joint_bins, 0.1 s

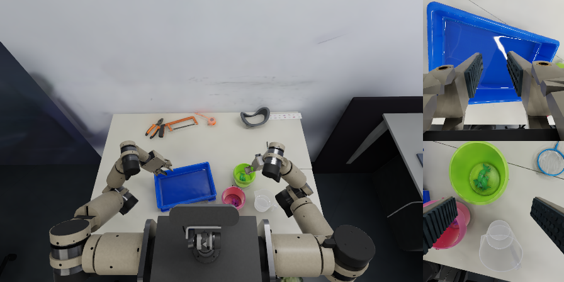R joints 159 -102 48 90 48 -131 -124, 391 -219 181, 15 9 -98, 27 -96 -4, 75. L joints -129 -96 133 -118 -39 126 -101, 393 208 177, 11 -31 -95, 47 -82 32, 28. Camera -91 -26 1241, 52 2 -85, 1 -100 -2

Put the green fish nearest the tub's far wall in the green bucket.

128 128 128 128 128 128 128 254 128 128 128 128 128 128 128 98
